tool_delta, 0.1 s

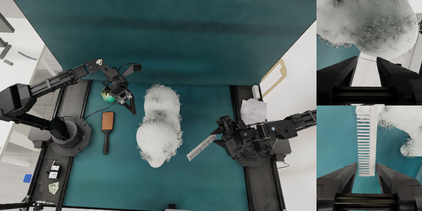R 247 771 217, -58 81 10, -45 -41 79, 26. L -84 666 293, 53 62 -58, 27 -77 -58, 25. Camera 1010, 2 90 43, 100 -2 0

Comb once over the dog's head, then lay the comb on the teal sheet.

R531567463477505515490 L534543483510500494505
